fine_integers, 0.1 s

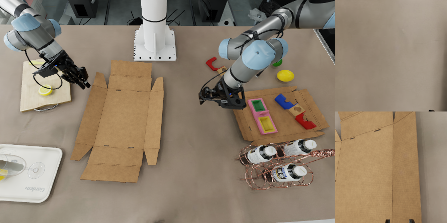R 376 -339 112, 30 39 -87, -10 -89 -44, 30. L 520 231 163, -1 -20 -98, -2 -98 20, 87. Camera 855 -9 799, -43 7 -90, 6 100 5
37553,-33931,11151,-26674,2327,-3840,2991,51981,23135,16326,29411,-237,-57,8718

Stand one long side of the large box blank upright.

37561,-33950,11111,-26648,2349,-3846,2947,52141,20755,16097,29308,-294,9,8717
